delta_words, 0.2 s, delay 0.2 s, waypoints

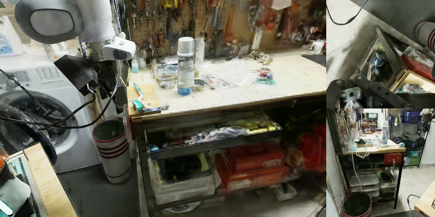R -169 299 484, -3 99 16, -68 -14 72, 87. Camera 428, -2 55 83, 100 4 0

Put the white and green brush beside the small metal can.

R right 30 up 10 away 60 tipnear 7 ccw 15
